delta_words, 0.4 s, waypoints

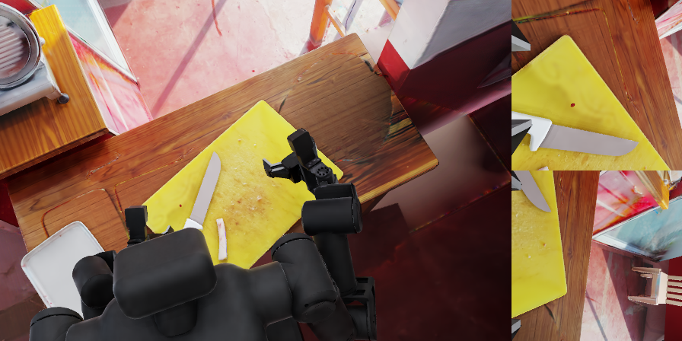R 63 1134 461, -49 56 67, 81 0 58, 107. L -269 1231 257, 1 82 57, 100 -5 5, 66. Camera 1370, 0 94 33, 100 0 0

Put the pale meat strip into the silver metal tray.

L right 59 down 15 away 1 tipnear 3 cw 1 tipright 2 close 7
